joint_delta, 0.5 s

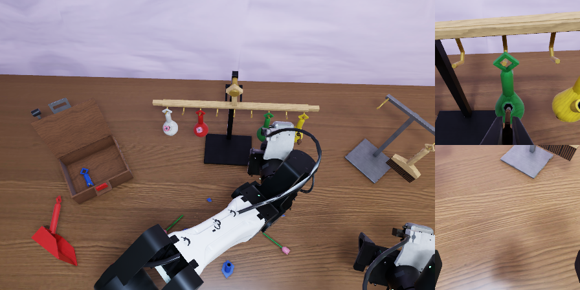R joints -18 24 28 -43 -5 -4, 203 -299 184, 76 -15 -63, -20 -98 0, 96. L joints -50 114 76 8 -42 -19, 435 -71 195, 93 -4 -37, -5 -100 -2, 10. Camera 66 59 849, 47 -1 -88, 1 -100 2

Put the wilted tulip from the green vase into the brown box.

L495475493488490489494
